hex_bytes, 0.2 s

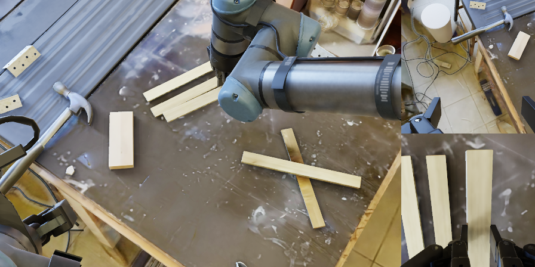R 56 952 595, -1 100 0, 48 1 -88, 26. L -223 592 158, -25 89 39, 83 0 55, 87. Camera 1008, 0 89 45, 100 0 0

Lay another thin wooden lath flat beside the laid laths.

7FB7E58F5804800803FFD800800800800800800006
